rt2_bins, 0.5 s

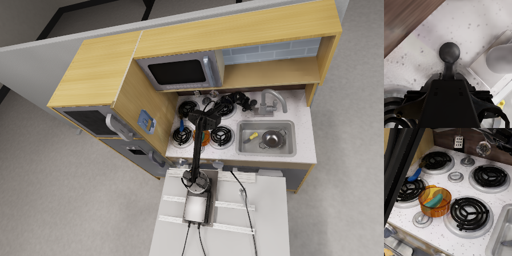R 423 -176 83, 29 -27 -92, -69 -72 -1, 23. Camera -198 -251 988, 45 32 -83, 16 -95 -28

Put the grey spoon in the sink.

0 123 136 153 129 128 130 255
